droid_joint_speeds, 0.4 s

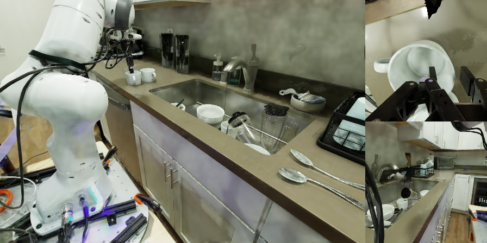R joints 34 39 28 -72 -20 98 80, 435 544 73, -4 -13 -99, 28 95 -14, 38. Camera -18 -491 345, 55 66 -50, 77 -64 0

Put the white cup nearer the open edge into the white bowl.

[0.00, 0.00, 0.00, -0.03, -0.01, 0.03, 0.01, 0.58]
